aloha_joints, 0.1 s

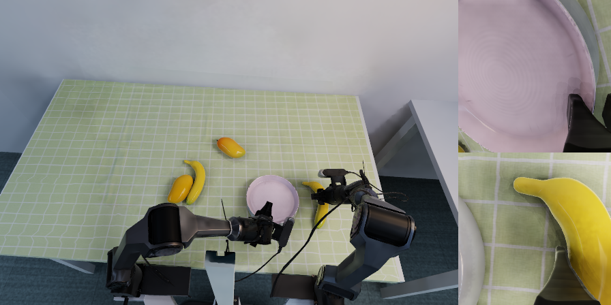R joints -17 94 -37 43 23 -60, 301 -333 22, 34 12 -93, 13 -99 -8, 44. L joints -78 118 -80 34 48 13, 188 -107 39, 41 -12 -91, -84 33 -42, 21. Camera -120 0 952, 53 2 -85, 6 -100 2
[-1.363, 2.064, -1.388, 0.587, 0.830, 0.225, 0.20, -0.291, 1.648, -0.643, 0.750, 0.409, -1.048, 0.44]

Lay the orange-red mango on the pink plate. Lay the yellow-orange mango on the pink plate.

[-1.381, 2.011, -1.382, 0.567, 0.872, 0.232, 0.21, -0.291, 1.648, -0.643, 0.750, 0.409, -1.048, 0.45]
